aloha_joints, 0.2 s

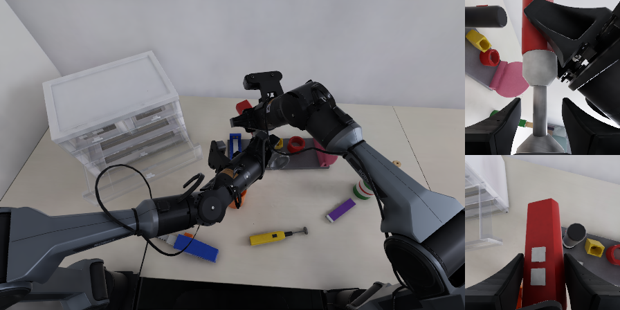R joints 27 100 -95 -1 53 15, 390 -35 260, 49 31 -81, 37 -92 -13, 43. L joints -65 91 -55 -60 -28 -40, 299 -72 275, 77 -58 -26, 21 -15 97, 46. Camera 3 -2 709, 53 3 -85, 7 -100 1
[-1.143, 1.587, -0.966, -1.045, -0.485, -0.693, 0.47, 0.470, 1.739, -1.651, -0.021, 0.929, 0.259, 0.44]

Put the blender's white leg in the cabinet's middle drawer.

[-1.133, 1.589, -0.970, -1.039, -0.471, -0.707, 0.01, 0.470, 1.739, -1.651, -0.021, 0.929, 0.259, 0.00]
